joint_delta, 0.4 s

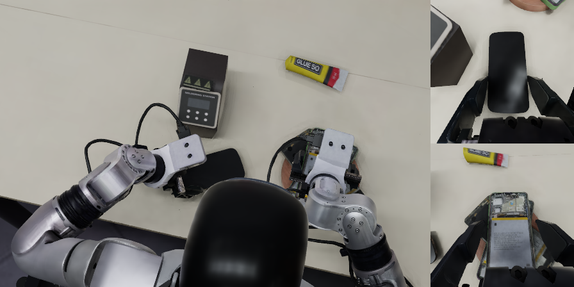R joints -26 -26 19 -31 93 53 -88, 294 -105 55, 71 -4 -71, -5 -100 0, 81. L joints -9 56 -11 -38 -27 60 -38, 227 121 24, 30 -56 -77, -87 -50 2, 63. Camera -68 12 955, 36 9 -93, 23 -97 0

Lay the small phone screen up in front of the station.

R521500505508450492552501 L511486470531527456509460
